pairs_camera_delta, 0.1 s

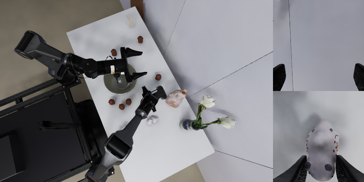R 78 46 902, 6 0 100, 42 91 -2, 36. L 22 -120 622, 95 -15 27, -21 -95 22, 87. Camera 953, 0 -23 -97

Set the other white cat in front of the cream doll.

R: position x=-2 y=+0 z=+0 rotation rx=+0.3 ry=+0.1 rz=+0.0 grip=-36 | L: position x=+0 y=+0 z=+0 rotation rx=-0.1 ry=+0.1 rz=-0.1 grip=+1
